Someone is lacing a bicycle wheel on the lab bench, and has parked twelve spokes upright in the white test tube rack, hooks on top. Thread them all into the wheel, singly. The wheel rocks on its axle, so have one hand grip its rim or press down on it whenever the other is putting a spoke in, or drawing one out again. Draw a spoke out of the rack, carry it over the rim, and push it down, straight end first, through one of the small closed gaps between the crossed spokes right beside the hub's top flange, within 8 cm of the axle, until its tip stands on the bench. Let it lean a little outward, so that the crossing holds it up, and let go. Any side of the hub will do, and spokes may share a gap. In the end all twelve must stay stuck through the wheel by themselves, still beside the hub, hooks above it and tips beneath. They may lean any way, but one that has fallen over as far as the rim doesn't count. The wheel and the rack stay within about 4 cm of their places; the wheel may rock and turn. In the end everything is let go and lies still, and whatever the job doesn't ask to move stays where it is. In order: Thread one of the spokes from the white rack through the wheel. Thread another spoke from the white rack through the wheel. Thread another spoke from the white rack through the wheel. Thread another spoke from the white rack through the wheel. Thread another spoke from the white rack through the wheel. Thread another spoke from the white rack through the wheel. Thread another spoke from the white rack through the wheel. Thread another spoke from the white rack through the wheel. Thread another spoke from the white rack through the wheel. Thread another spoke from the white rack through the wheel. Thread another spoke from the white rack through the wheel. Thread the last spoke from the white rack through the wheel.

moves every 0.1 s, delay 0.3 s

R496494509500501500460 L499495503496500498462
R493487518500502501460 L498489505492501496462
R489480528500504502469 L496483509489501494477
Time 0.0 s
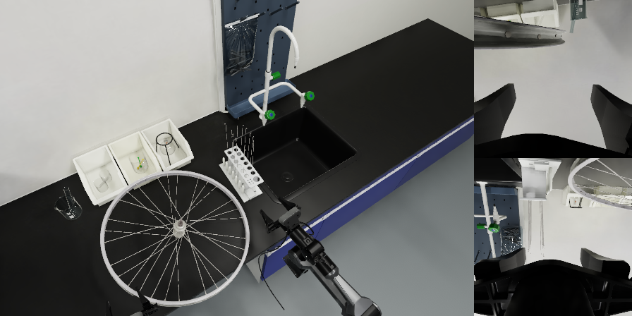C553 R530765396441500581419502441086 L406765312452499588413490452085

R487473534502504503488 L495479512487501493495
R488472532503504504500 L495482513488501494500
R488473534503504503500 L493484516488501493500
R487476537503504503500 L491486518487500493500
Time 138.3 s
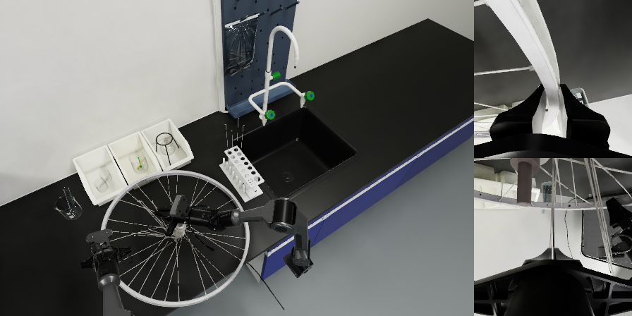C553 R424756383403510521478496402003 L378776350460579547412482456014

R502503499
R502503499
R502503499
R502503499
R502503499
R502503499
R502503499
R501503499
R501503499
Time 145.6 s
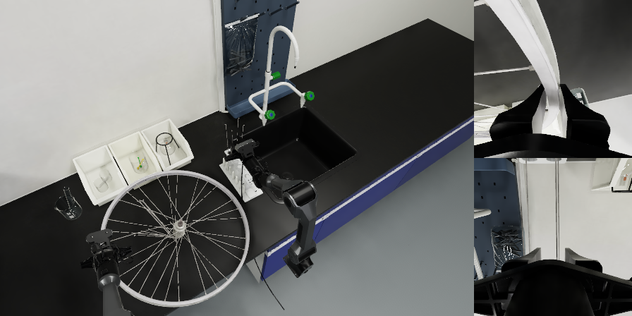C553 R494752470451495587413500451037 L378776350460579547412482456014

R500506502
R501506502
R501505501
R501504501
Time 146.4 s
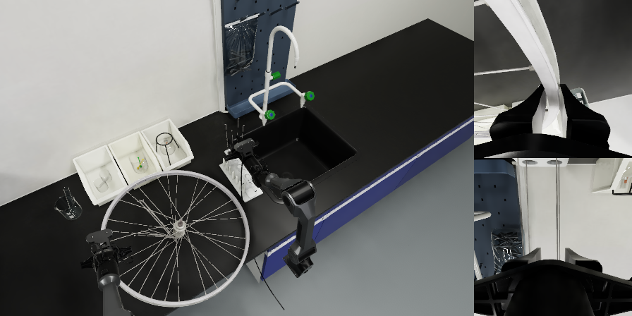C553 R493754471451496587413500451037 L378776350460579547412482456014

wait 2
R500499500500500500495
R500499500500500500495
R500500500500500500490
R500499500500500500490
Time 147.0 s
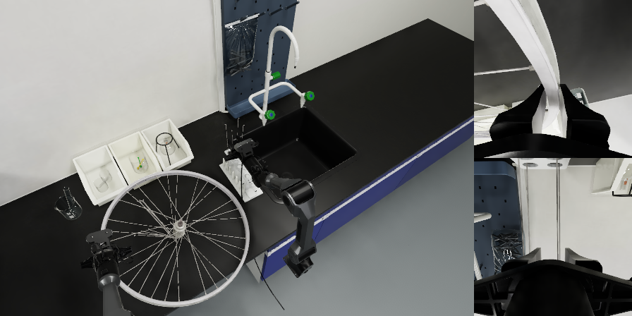C553 R493754471451497587413500451036 L378776350460579547412482456014

R500499500500500501490
R500500500500500500490
R500499499500500500490
R500499499500500500491
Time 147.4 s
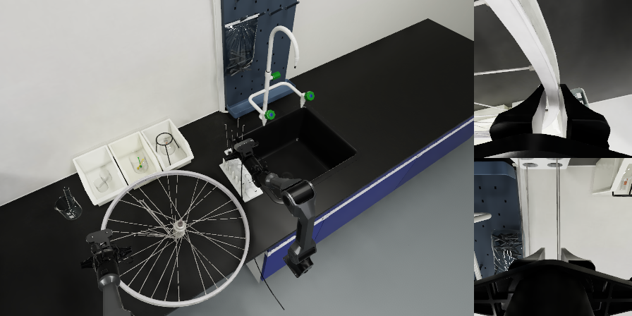C553 R493754471451497587413500451023 L378776350460579547412482456014

R500500500500500500493
R500500500500500500495
R500500499500500500495
hold
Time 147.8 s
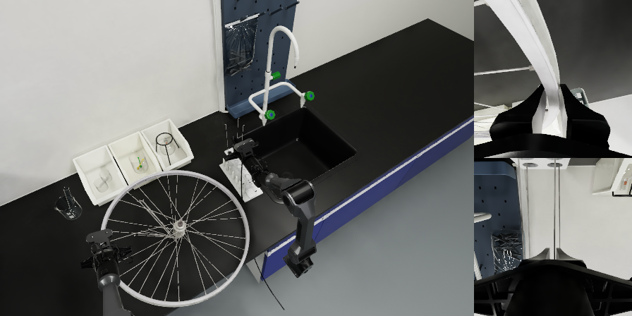C553 R493754471451497587413500451005 L378776350460579547412482456014

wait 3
R498487503499500500505
R497475506
R497456505499500499500
R499442502
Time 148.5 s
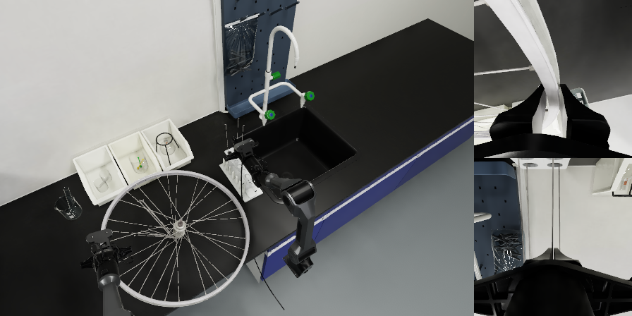C553 R493754471451497587413500451002 L378776350460579547412482456014

R500436499
R501437497
R498451492499499500500
R495463488499498500500
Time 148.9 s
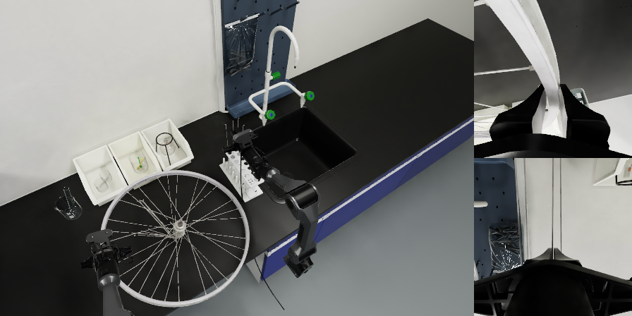C553 R492741473451499587413500451002 L378776350460579547412482456014

R488473480499495500500
R482476472499493500500
R480478469499493501500
R477482467499492501500
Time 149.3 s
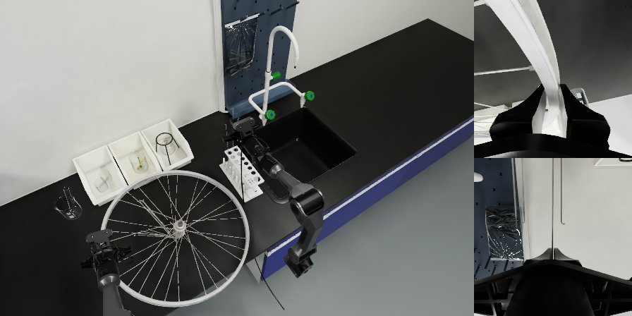C553 R492725471450499587413500450002 L378776350460579547412482456014

R475487465499491501500
R475492466499491501500
R473497466498491501500
R472503466497490500500
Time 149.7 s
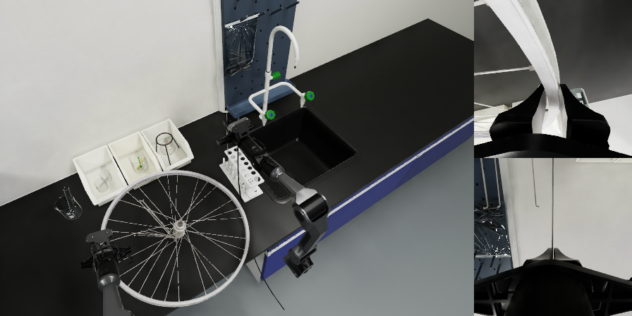C553 R485718461443500582418499443002 L378776350460579547412482456014

R473506468496490500500
R473508467496490500500
R472509466496490500500
R472509467497490500500
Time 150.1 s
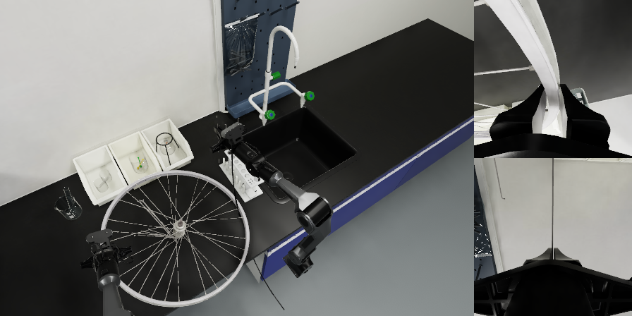C553 R477716449434500576424498434002 L378776350460579547412482456014

R472509467496490500500
R472509467496490501500
R473509468496491501500
R472509467497490501500
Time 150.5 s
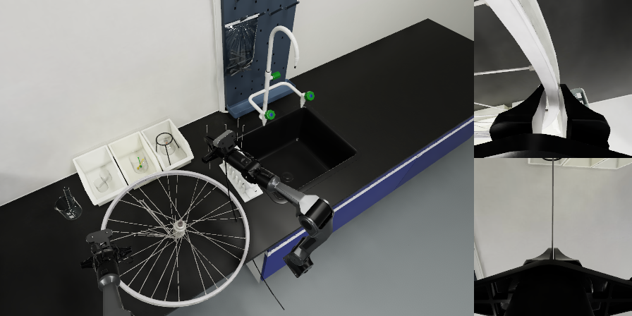C553 R468717438426501567433496426002 L378776350460579547412482456014

R471508466497490501500
R472508468497490501500
R471509468497491501500
R470510468496490501500
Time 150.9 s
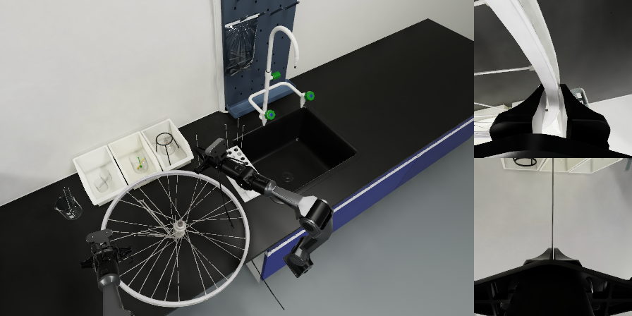C553 R459719427419503559441493419002 L378776350460579547412482456014

R470510469497491501500
R469509469496491502500
R470506470498491502500
R473505473498492502500
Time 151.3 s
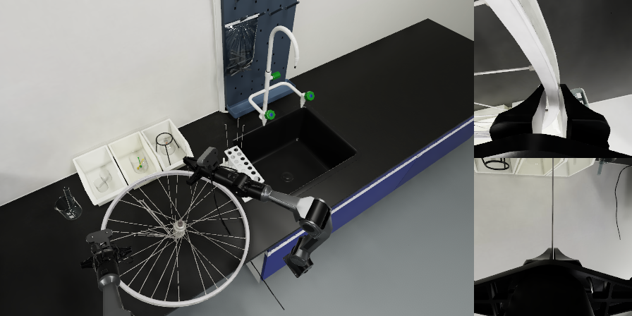C553 R450720415413504549451489413002 L378776350460579547412482456014

R479504480498494502500
R482503484499495502500
R485502486499496502500
R486501487499496502500
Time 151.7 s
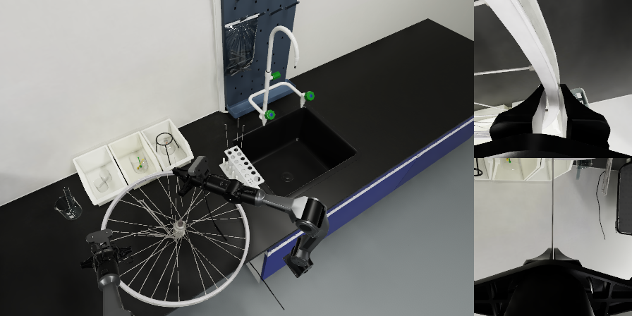C553 R442723405409504540460486409002 L378776350460579547412482456014

R488501489499497501500
R489501491499497501500
R490501493
R490502493499498501500
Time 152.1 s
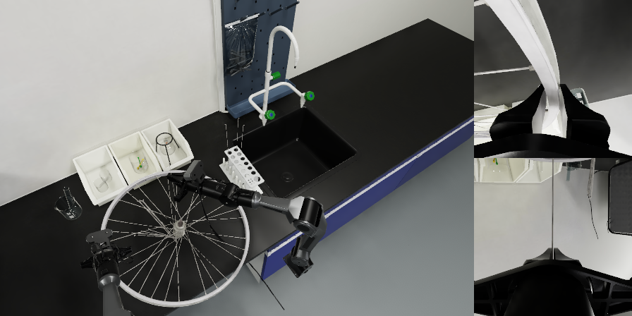C553 R438723399407504536464485408002 L378776350460579547412482456014

R490502493
R491501494499498502500
R493500496
R495499498
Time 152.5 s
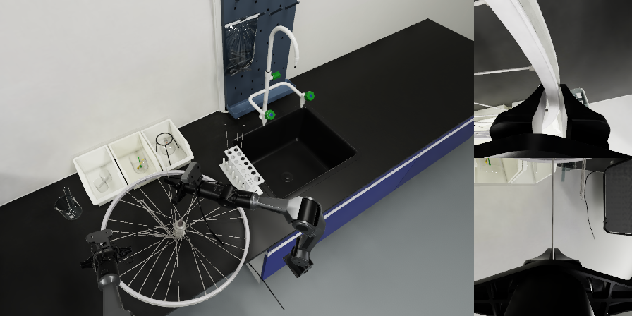C553 R436724397406504534466484407002 L378776350460579547412482456014

R496499499
R496500499
R496500499
R496499499
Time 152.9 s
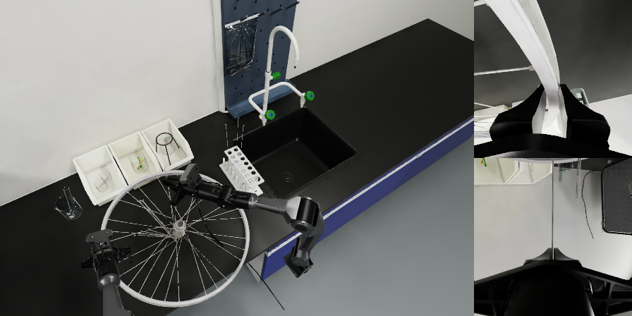C553 R435724396406504533467483407002 L378776350460579547412482456014

R497500499
hold
hold
hold
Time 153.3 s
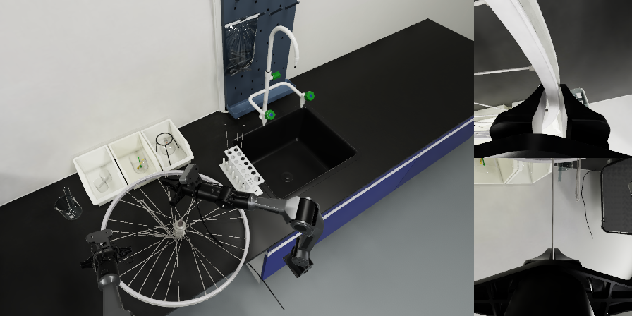C553 R434724396405503532468483407002 L378776350460579547412482456014

hold
R497508499500500499500
R494516498500499498500
R491529498
R490541498500499497500
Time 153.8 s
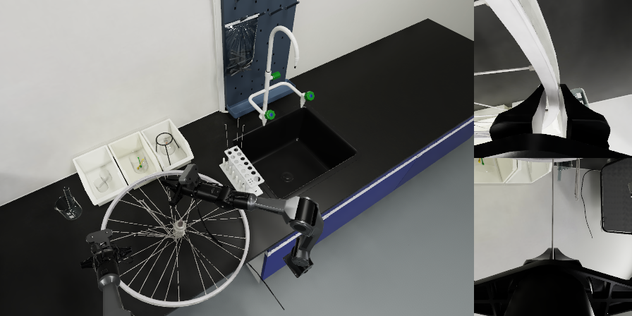C553 R434724396405503532468483407002 L378776350460579547412482456014

R490547498501499498500
R491548499
R492544499500499498500
R493537499499499497500
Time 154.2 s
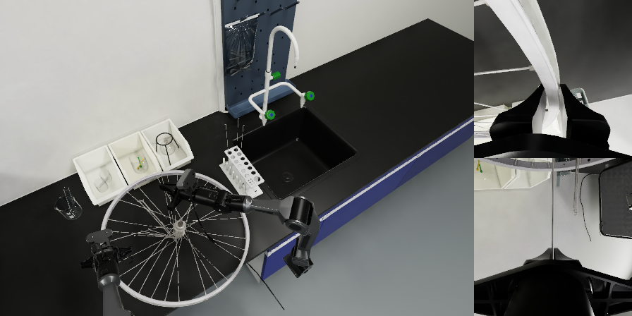C553 R431732395405504531469484406002 L378776350460579547412482456014

R495526500499499497500
R495521498499499496500
R496519498499499494500
R496517498499500494500
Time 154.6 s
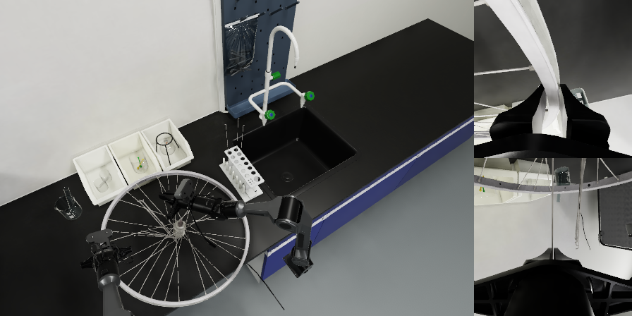C553 R428747395405506530469485406002 L378776350460579547412482456014

R497513498499500494500
R498510499498500495500
R499508499498500496500
R499508500498500496500
